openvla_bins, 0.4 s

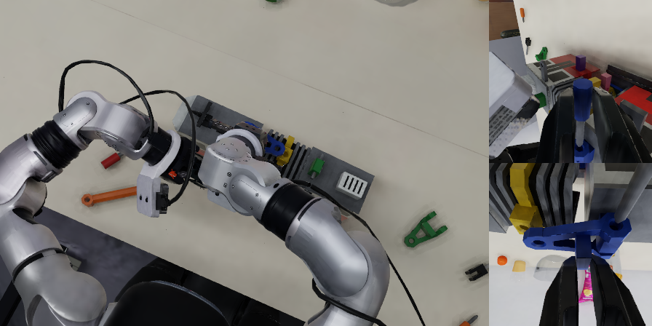R 20 -41 807, 28 -25 93, -90 -40 16, 10. L -41 33 808, 69 48 55, -58 -8 81, 13. Camera 946, 0 -25 -97

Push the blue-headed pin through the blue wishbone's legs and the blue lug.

128 128 128 128 128 128 0 130 123 130 128 128 128 0
